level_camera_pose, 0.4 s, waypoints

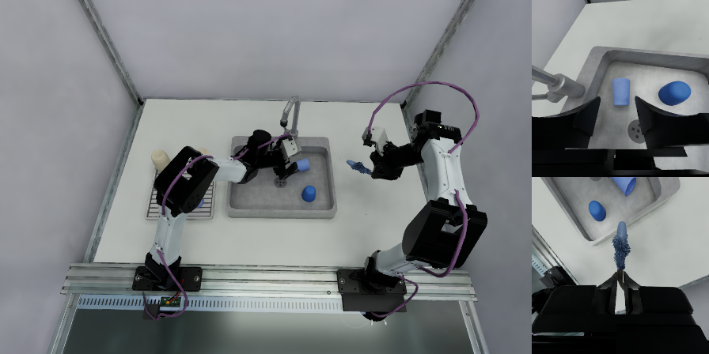R 334 747 449, -50 82 28, 50 1 87, 11. L 106 858 565, 88 35 33, 29 18 -94, 69. Camera 931, 1 86 50, 100 -1 0
R583687362450582528550501587011 L526714391588535533529518406069

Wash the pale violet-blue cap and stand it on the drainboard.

R584687362450582528550501587000 L533721392589532534529518406069
